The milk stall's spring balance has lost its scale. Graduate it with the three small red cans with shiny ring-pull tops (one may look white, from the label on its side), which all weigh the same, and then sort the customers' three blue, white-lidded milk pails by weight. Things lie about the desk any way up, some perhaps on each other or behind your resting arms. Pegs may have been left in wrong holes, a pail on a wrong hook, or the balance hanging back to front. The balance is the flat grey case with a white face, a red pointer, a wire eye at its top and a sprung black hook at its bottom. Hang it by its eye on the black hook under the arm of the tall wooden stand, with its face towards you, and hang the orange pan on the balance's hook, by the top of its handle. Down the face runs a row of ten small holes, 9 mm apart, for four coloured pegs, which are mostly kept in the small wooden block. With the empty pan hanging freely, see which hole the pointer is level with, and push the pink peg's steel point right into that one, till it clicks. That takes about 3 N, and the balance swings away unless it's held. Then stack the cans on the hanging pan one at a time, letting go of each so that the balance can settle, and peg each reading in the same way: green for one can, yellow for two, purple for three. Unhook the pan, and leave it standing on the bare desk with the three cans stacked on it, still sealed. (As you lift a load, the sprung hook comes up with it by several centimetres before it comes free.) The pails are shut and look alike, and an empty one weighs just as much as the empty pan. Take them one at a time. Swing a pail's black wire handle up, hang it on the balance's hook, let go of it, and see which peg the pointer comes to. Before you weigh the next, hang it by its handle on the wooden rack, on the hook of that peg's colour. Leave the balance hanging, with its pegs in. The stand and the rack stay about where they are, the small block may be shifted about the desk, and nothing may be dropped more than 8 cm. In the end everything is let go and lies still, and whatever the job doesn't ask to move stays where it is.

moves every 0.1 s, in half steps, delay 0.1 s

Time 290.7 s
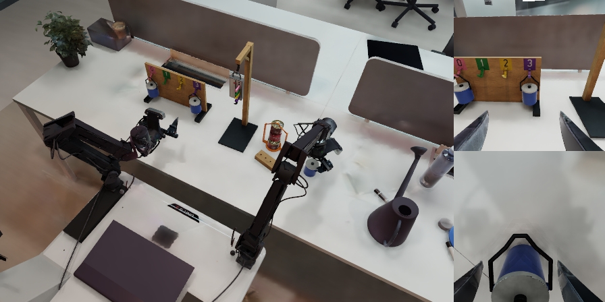C553 R593792452514599505540500408081 L444753488541502591591501459074

R500500500500500500460
R500500500500500502460
R498500500500498502460
R498500500500498500460
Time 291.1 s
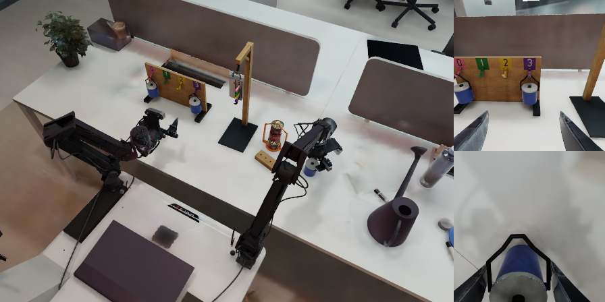C553 R593792452514599505540499408065 L444753488541502591591501459074

R498500500500500500460
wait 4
R500496500507500486490
R502494500511500472490
R504490500514500465490
